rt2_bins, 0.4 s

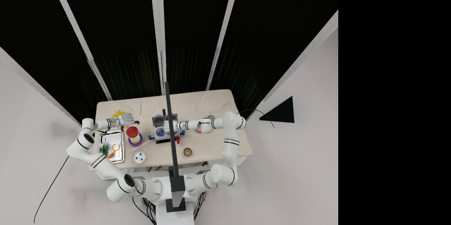R 389 -15 160, -2 1 -100, 8 100 0, 58, tips -19 81 131, -34 129 151, -43 76 115, -55 77 96, -72 81 90. L 428 256 204, -17 -9 -98, 39 -92 2, 99, tips 15 65 142, 27 148 153, 28 82 89, 43 83 79, 60 85 70. Camera -151 24 1340, 51 -3 -86, -9 -100 -2

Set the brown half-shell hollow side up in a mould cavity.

0 140 162 129 128 126 138 160 128 128 128 128 128 128 128 128 128 128 128 128 128 128 128 128 128 128 128 128 128 4 128 128 128 128 128 128 128 128 128 128 128 128 128 128 128
